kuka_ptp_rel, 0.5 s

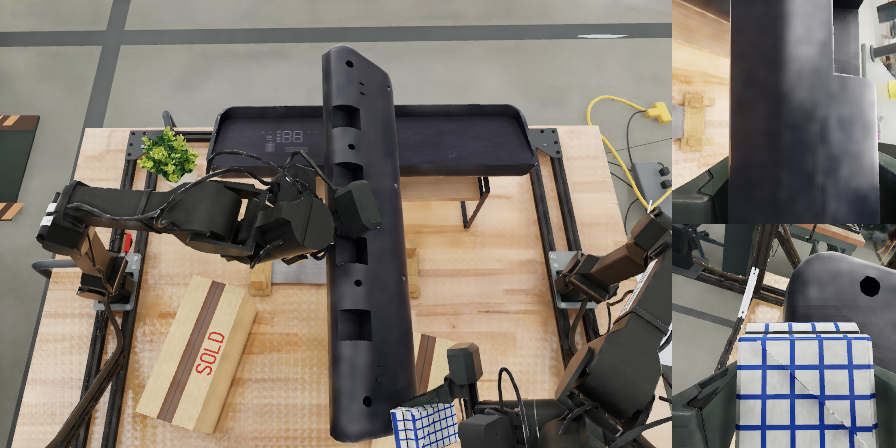R joints 52 99 102 -41 44 11, -276 -79 340, 1 90 -43, 95 12 28, 54. L joints -11 105 116 -54 -32 -97, 1 -18 346, 41 -71 -57, -2 -63 78, 54. Camera -305 13 1015, 41 0 -91, 0 -100 0

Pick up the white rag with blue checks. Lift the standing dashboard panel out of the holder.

R: PTP_REL {A1 -0.03, A2 -0.09, A3 0.15, A4 -0.01, A5 0.02, A6 -0.01}
R: GRIP(39.9)
L: PTP_REL {A1 0.09, A2 0.00, A3 -0.18, A4 0.22, A5 0.07, A6 0.01}
L: GRIP(39.9)
